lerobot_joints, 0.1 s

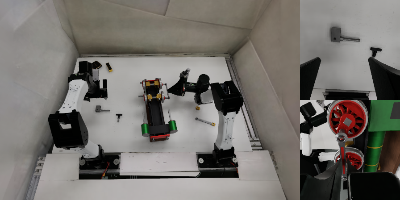R joints 9 125 55 72 -72 91, 373 -75 135, 16 99 1, 0 1 -100, 9. L joints 5 88 72 -52 0 0, 320 335 141, 37 3 -93, 8 -100 0, 88. Camera -178 44 953, 51 0 -86, -1 -100 0
{"right_j1.pos": 8.8, "right_j2.pos": 125.3, "right_j3.pos": 54.9, "right_j4.pos": 71.6, "right_j5.pos": -71.7, "right_j6.pos": 91.4, "right_grip.pos": 9, "left_j1.pos": 4.6, "left_j2.pos": 88.4, "left_j3.pos": 72.3, "left_j4.pos": -52.4, "left_j5.pos": 0.4, "left_j6.pos": 0.3, "left_grip.pos": 93}

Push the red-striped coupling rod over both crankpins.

{"right_j1.pos": 10.0, "right_j2.pos": 125.6, "right_j3.pos": 55.2, "right_j4.pos": 71.6, "right_j5.pos": -70.8, "right_j6.pos": 91.3, "right_grip.pos": 0, "left_j1.pos": 4.6, "left_j2.pos": 88.4, "left_j3.pos": 72.3, "left_j4.pos": -52.4, "left_j5.pos": 0.4, "left_j6.pos": 0.3, "left_grip.pos": 94}
